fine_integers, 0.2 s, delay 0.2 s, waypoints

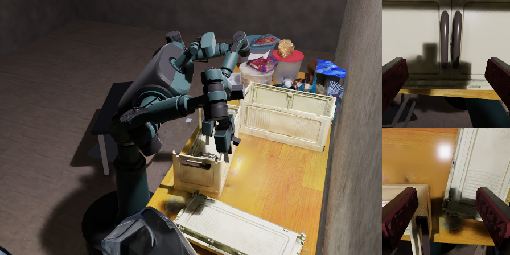R 529 -216 327, 17 -3 -98, -18 -98 0, 47. L 432 131 152, -1 0 -100, -16 -99 0, 61. Base. Head 0 75. Camera 518 -1413 1272, -9 82 -56, 99 11 0
52867,-21589,32683,31052,-2761,2703,4718,43192,13067,15190,-31287,2538,98,6129,0,0,0,-1,13095

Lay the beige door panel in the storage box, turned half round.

52846,-21551,32707,31074,-2918,2603,4764,43790,16317,24773,-31267,2577,44,6192,1,1,4,-1,13074
